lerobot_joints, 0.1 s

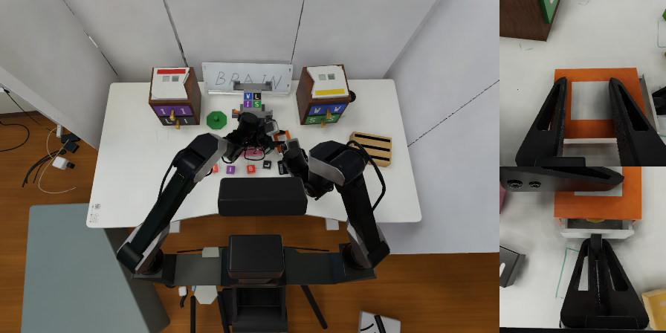R joints 36 130 -27 -63 -19 14, 345 -137 20, 69 16 -70, 22 -98 -1, 8. L joints -38 155 -93 -37 -34 24, 414 -123 42, 20 -90 -38, -98 -20 -4, 40. Camera -10 8 983, 32 0 -95, -2 -100 0
{"right_j1.pos": 36.0, "right_j2.pos": 130.2, "right_j3.pos": -26.9, "right_j4.pos": -62.8, "right_j5.pos": -18.8, "right_j6.pos": 14.5, "right_grip.pos": 8, "left_j1.pos": -37.6, "left_j2.pos": 155.4, "left_j3.pos": -92.8, "left_j4.pos": -37.3, "left_j5.pos": -34.0, "left_j6.pos": 23.7, "left_grip.pos": 41}

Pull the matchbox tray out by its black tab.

{"right_j1.pos": 37.8, "right_j2.pos": 130.1, "right_j3.pos": -22.1, "right_j4.pos": -66.9, "right_j5.pos": -20.2, "right_j6.pos": 15.6, "right_grip.pos": 0, "left_j1.pos": -37.4, "left_j2.pos": 156.7, "left_j3.pos": -92.2, "left_j4.pos": -36.3, "left_j5.pos": -33.5, "left_j6.pos": 23.5, "left_grip.pos": 41}
